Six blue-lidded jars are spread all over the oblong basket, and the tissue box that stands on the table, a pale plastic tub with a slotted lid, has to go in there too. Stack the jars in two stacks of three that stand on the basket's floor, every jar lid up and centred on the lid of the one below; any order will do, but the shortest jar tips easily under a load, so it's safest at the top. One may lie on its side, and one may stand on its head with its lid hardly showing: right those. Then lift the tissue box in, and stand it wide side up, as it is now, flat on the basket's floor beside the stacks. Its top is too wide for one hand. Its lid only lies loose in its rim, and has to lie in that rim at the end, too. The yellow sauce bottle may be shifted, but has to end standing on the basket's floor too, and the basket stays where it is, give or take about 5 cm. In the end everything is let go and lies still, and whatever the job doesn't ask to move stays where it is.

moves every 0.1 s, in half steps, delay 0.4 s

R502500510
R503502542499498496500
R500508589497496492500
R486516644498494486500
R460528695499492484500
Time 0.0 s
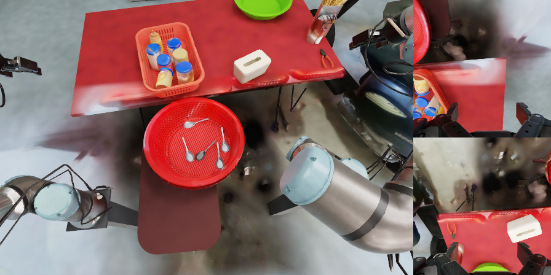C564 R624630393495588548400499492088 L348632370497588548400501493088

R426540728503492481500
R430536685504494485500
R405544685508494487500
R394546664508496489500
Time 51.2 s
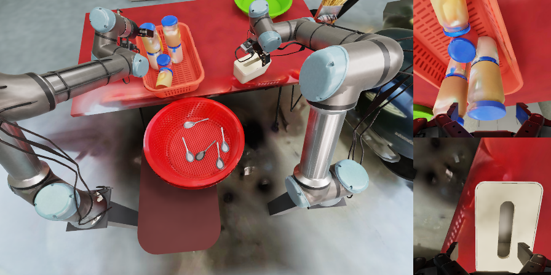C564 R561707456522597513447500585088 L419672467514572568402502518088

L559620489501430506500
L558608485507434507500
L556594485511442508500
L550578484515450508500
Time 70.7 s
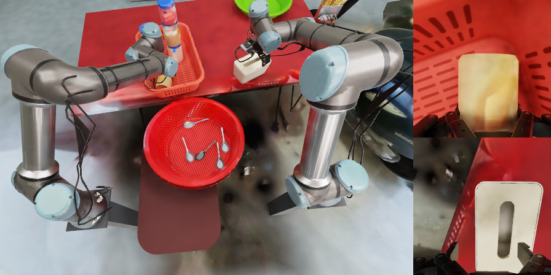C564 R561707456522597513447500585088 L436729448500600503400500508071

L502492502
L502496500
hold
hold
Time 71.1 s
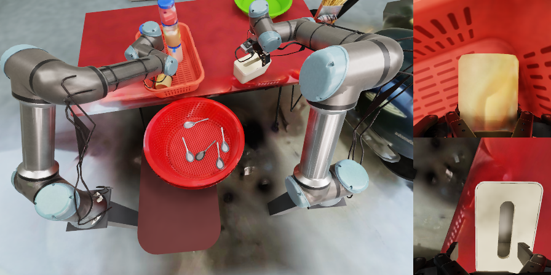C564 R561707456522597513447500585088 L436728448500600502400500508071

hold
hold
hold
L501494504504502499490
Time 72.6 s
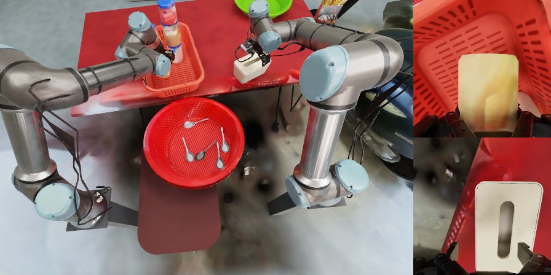C564 R561707456522597513447500585088 L439705456511594531402506516071

L467286481566504484490
L471336480550502486490
L477392483533502491490
L486436490519500495490
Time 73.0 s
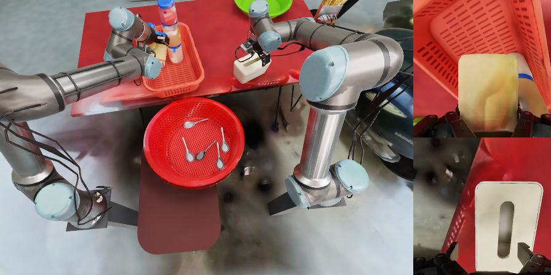C564 R561707456522597513447500585088 L438674460522577560403508524071

L491468495510500498490
L495484497
L498492498
L498496500
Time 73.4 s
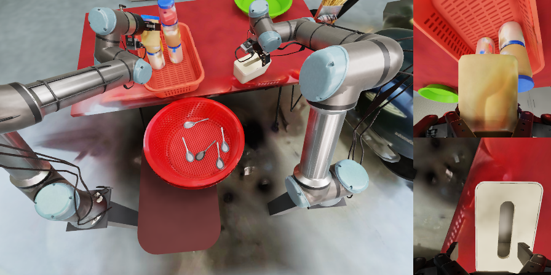C564 R561707456522597513447500585088 L435653458527559576404508528071

hold
hold
hold
hold
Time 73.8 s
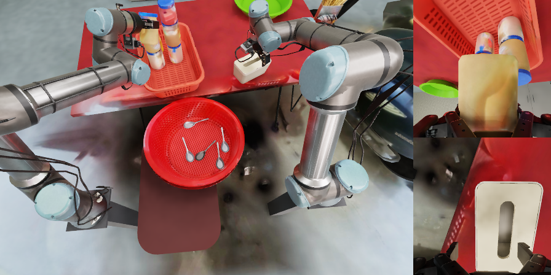C564 R561707456522597513447500585088 L434650457527557578404508528071

L501500506
L501498518506500497490
L502494538514500496490
L501492559523500492490
L498490579531500491490
L492490592539498490490
L486490601547498491490
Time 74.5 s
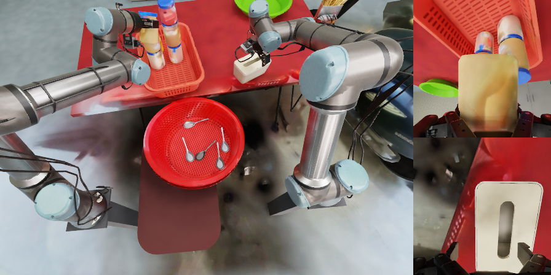C564 R561707456522597513447500585088 L434649458527556578404508528071

L478492603551496490490
L467496596555494491490
L459500587555494491490
L451504574553492492490
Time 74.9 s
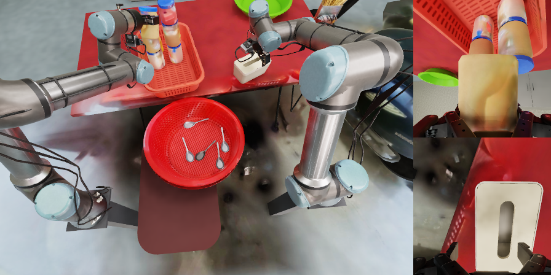C564 R561707456522597513447500585088 L434648466529545584404508529071

L449510561549492492490
L449512547545492493490
L455514533538494496490
L465512522528494498490
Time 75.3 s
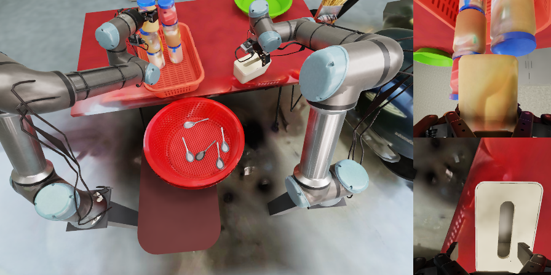C564 R561707456522597513447500585088 L431647477529527592404505528071

L476510512518496499490
L487508506510498498490
L492506503
L496504503
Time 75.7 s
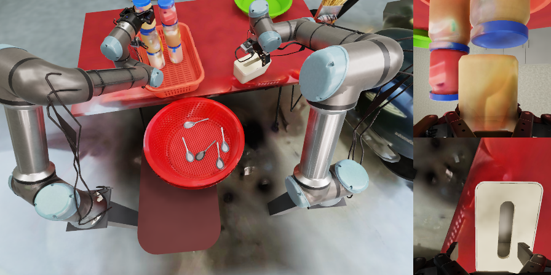C564 R561707456522597513447500585088 L425648484526507596404503526071

L498504502
hold
hold
hold
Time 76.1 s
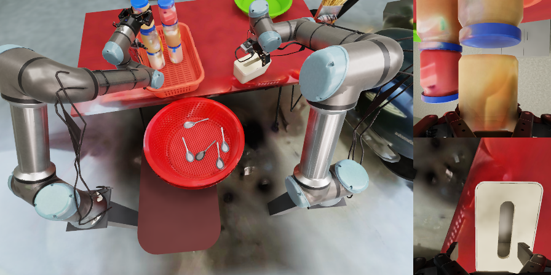C564 R561707456522597513447500585088 L422648485525500597403502525071

hold
hold
hold
L500508500
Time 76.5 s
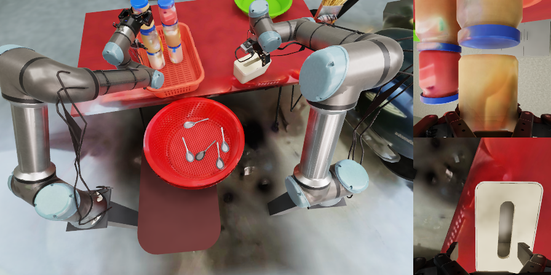C564 R561707456522597513447500585088 L422649486525499597403502525071

L500516500
L500520500
L500522500
L500520498
L498516498
L498512498
L500510498
L500508500500500502517
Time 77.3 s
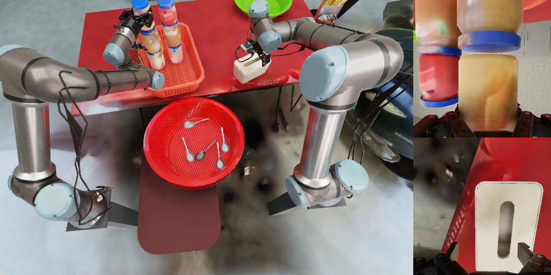C564 R561707456522597513447500585088 L422651486525499597403502525071

L500506500500500502517
L500504500500500502517
L500502500500500500517
L500502500500500500514
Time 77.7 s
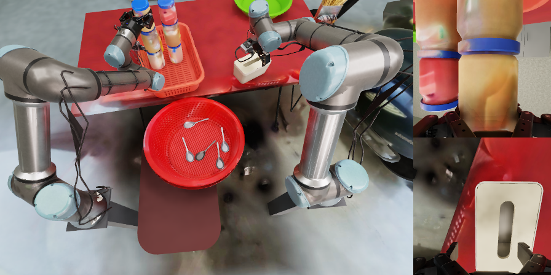C564 R561707456522597513447500585088 L422652486525499597403502525071

L500500500
L496502488
L495502479
L491502471
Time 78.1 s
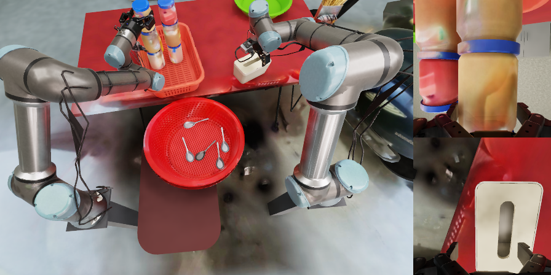C564 R561707456522597513447500585088 L422652486525499597403501525088

L491496467
L493496467
L493496469
L493496471
L494496477
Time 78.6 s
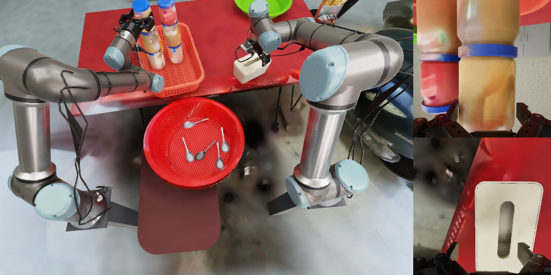C564 R561707456522597513447500585088 L421653484525499597403501525088

L494486477
L494476475
L493468471
L493462469
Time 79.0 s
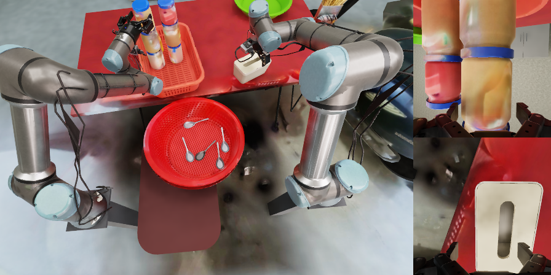C564 R561707456522597513447500585088 L421653480525499597403501525088

L494468475
L495478483
L498486488
L499492494
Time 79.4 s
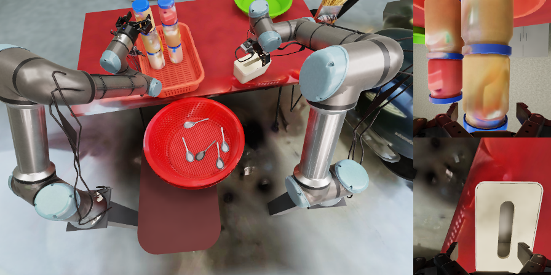C564 R561707456522597513447500585088 L420651477525499597403501525088

L499494496
L500496498
L500496498
hold
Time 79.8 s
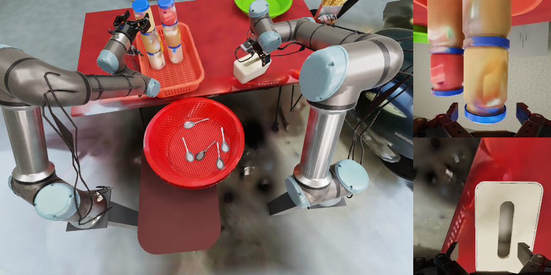C564 R561707456522597513447500585088 L419649475525499597403501525088

hold
hold
hold
hold
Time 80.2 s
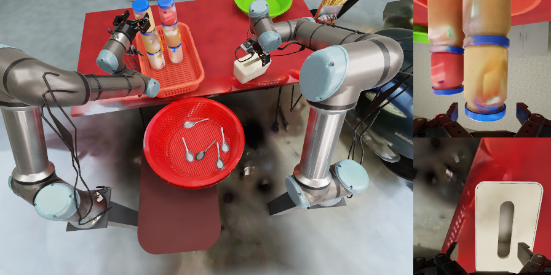C564 R561707456522597513447500585088 L419648475525499597403501525088

L498500498
L491496493494498501500
L479490485486498502500
L463486473478496503500
L445482458468494505500
L426484439460492506500
L410490417453490507500
L394500395449488508500
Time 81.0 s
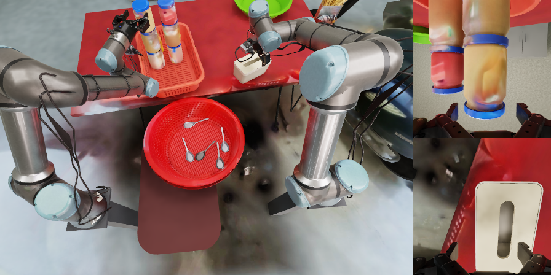C564 R561707456522597513447500585088 L418647474525502597403502525088

L381514371443486509500
L371528350441484509500
L364542331441484509500
L360556315441482509500
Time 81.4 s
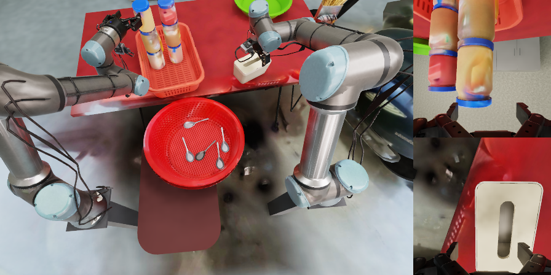C564 R561707456522597513447500585088 L412645469522514596403503522088

L363566309443482509500
L369574308447482510500
L378576317451482510500
L393574335457484509500
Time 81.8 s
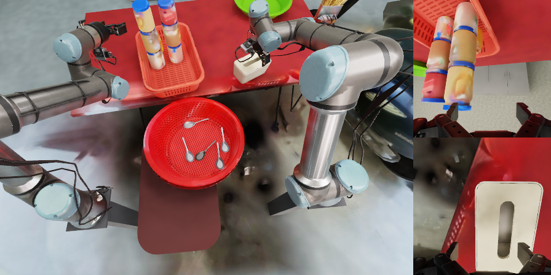C564 R561707456522597513447500585088 L396648451515540590401504515088

L412564362465488508500
L435550397474490504500
L459534434484494502500
L476520461490496502500
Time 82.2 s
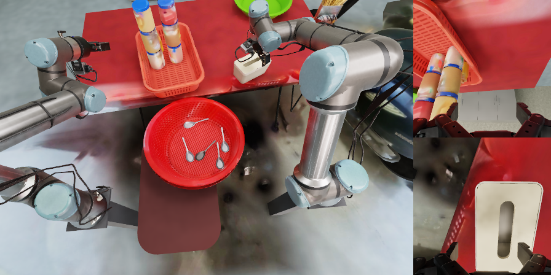C564 R561707456522597513447500585088 L380656428507560580400502507088

L489512480
L494506491
L497504496
hold
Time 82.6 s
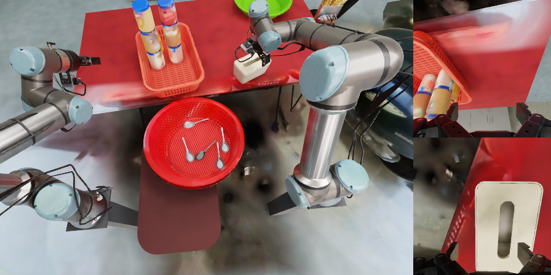C564 R561707456522597513447500585088 L372662414502569572400500502088

hold
hold
hold
R500504500500500500465
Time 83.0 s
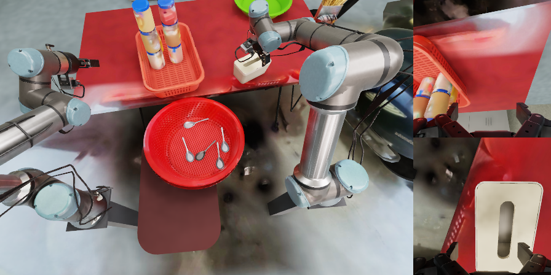C564 R561707456522597513447500585088 L371663413501571571400500501088

R500506502500500500465
R500510502500500500465
R500514500
R500520500500500500475
R500522500500500500488
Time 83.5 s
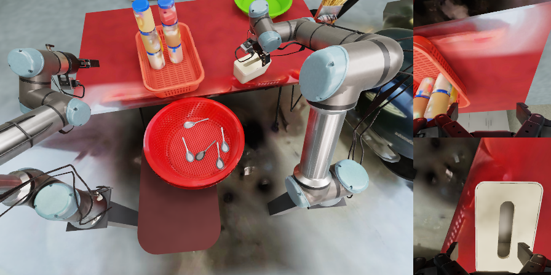C564 R561707456522597514447500585088 L370663413501571571400500501088

R500528500
R500530500
R500532500
R500532500
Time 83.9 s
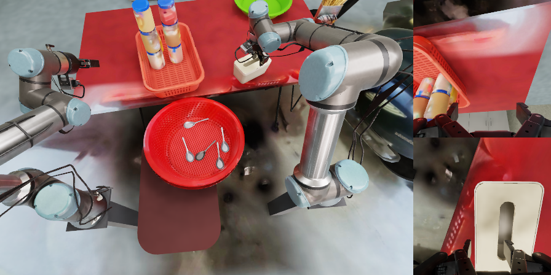C564 R561708456522597514447500585053 L370663413501571571400500501088

R500530500
R500528498
R502526498
R502524498
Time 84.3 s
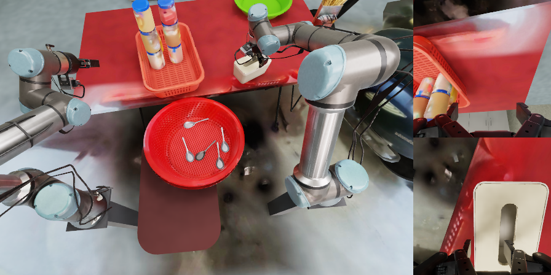C564 R561711457522597514447500585053 L370663413501571571400500501088

R500522500
R500520500
R500518500
R500516500
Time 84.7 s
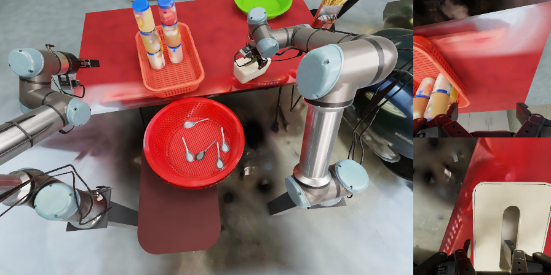C564 R561714456522597514447500585053 L370663413501571571400500501088

R500514500
R500514500
R500512500
R500510500
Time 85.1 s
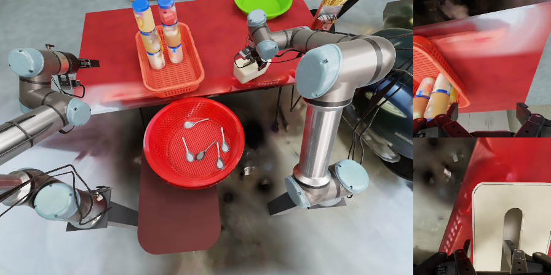C564 R561716456522597514447500585053 L370663413501571571400500501088

R500508498
R502506498500500500460
R502504498500500500460
R500502500500500500460
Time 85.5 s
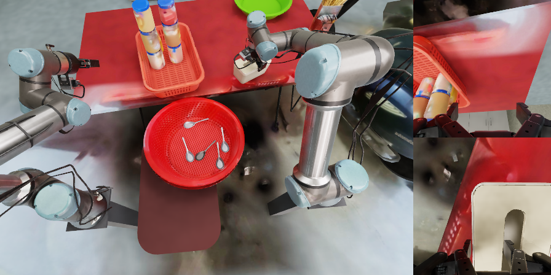C564 R561718457522597514447500585053 L370663413501571571400500501088

R500502500
R500492500500500500460
R500482500500500500460
R500482500500500500460
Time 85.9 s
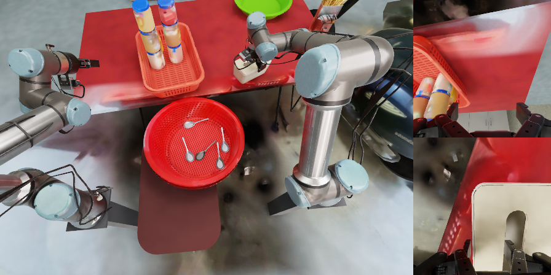C564 R561719456522597514447500585049 L370663413501571571400500501088

R500484500500500500460
R500484502
R500488502
R500490502
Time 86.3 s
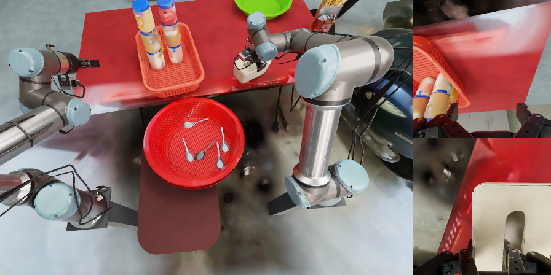C564 R561719456522597513447500585042 L370663413501571571400500501088

R500494502
hold
hold
hold
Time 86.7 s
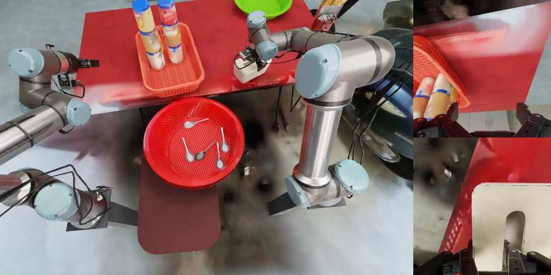C564 R561717456522597513447500585042 L370663413501571571400500501088

hold
hold
R477486506498492500490
R415446513498470500490
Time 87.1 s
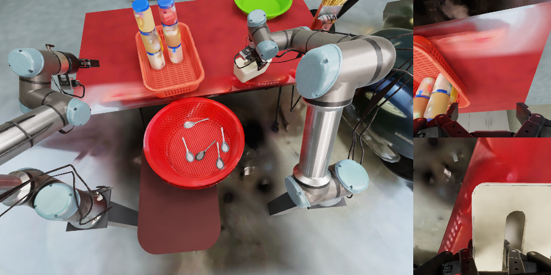C564 R561716456522597514447500585042 L370663413501571571400500501088

R337394517496442501490
R266346508496418503490
R298368503496428503490
R289358486496426503490
R327382479498438500490
R374414481498456500490
R419446484498472500490
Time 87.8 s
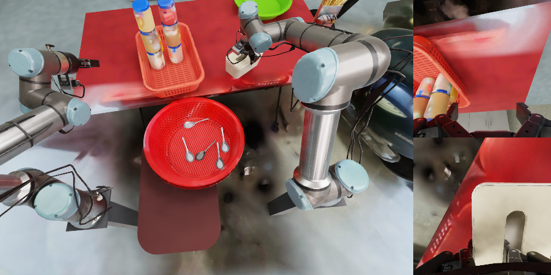C564 R545705459518597517432500573042 L370663413501571571400500501088

R456472489498484500490
R477488494498492500490
R487498496
R493502497
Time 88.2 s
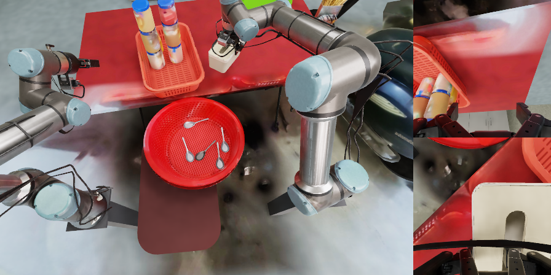C564 R524690457513597520415500553042 L370663413501571571400500501088

R496502499
hold
hold
hold
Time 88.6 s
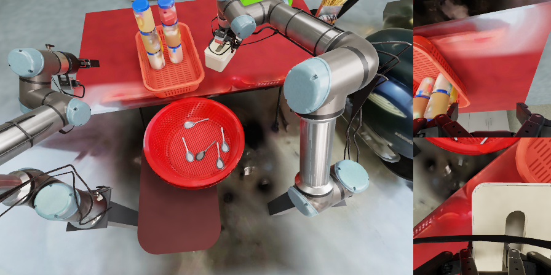C564 R520688456512597520413500549042 L370663413501571571400500501088

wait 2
R486500502502494500490
R442498505500478500490
R379496505500454500490
R310492501502430500490
R251494488502408500490
R291494486502424500490
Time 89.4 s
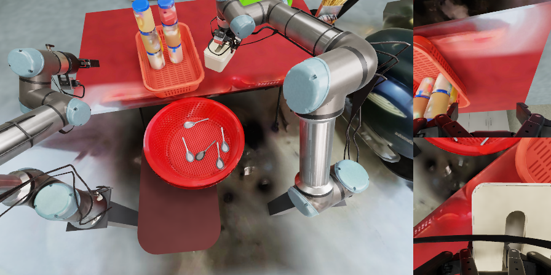C564 R520688456511597520412500548042 L370663413501571571400500501088

R273498471502416502490
R273500459504416501490
R280502450504416501490
R314502450504430499490
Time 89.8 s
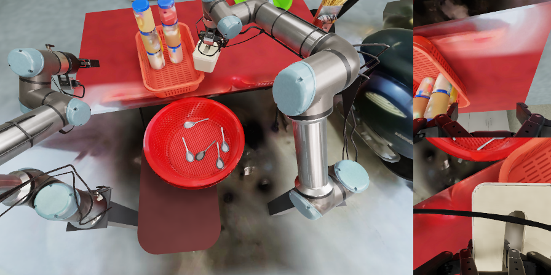C564 R500687457506597523403500524042 L370663413501571571400500501088

R370502462502450500490
R423500476502470500490
R459500486500484500490
R481500493500492500490
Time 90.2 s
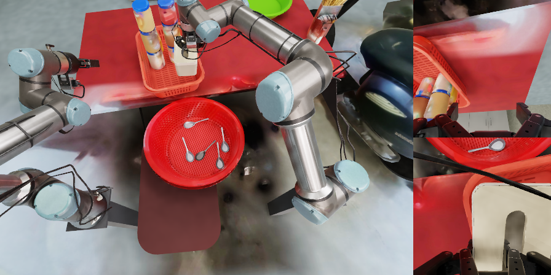C564 R473687453497597525401500490042 L370663413501571571400500501088

R491500497
R496500499
hold
hold
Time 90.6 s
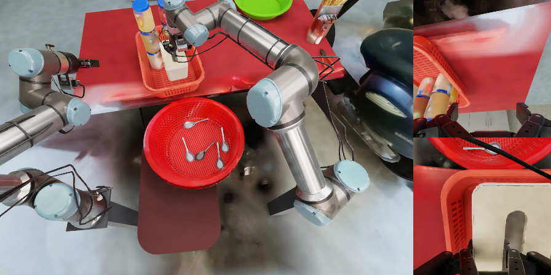C564 R461687449493597525403500474042 L370663413501571571400500501088

hold
hold
R495554517
R488656542
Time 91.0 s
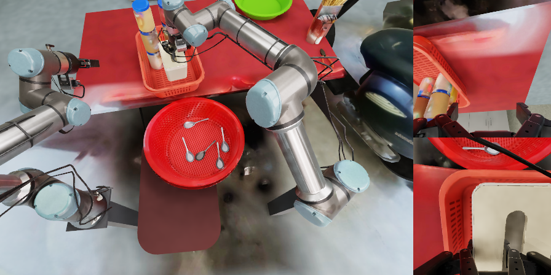C564 R460687449493597524404500473042 L370663413501571571400500501088

R486708555
R491686548
R497634533
R501578518
R502540510
R503520506
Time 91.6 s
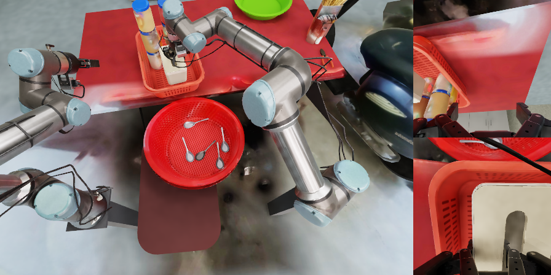C564 R459697451493597524404500473042 L370663413501571571400500501088

R503510504
R502506502
hold
hold
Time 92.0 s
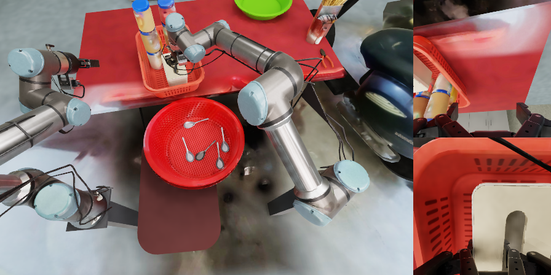C564 R458713455493597524404500473042 L370663413501571571400500501088

hold
hold
hold
hold
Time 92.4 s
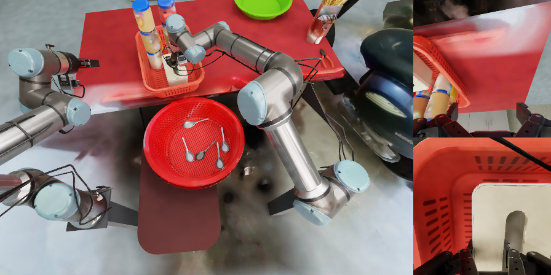C564 R458714456493597524404500473042 L370663413501571571400500501088

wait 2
R500496500
R500496500
R500504500
R500512500
R500516500
R500520500
R500520500
R500520500
R500518500
R500518500
R500514500500500500514
